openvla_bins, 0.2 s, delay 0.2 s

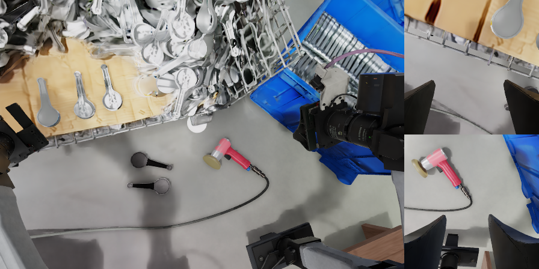R 248 -10 587, -32 -22 92, 91 -35 23, 52. L -417 26 558, -46 -26 85, 80 -54 26, 87. Camera 873, 19 -18 -97

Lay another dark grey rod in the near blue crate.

106 136 133 130 123 115 149 128 128 128 128 128 128 255
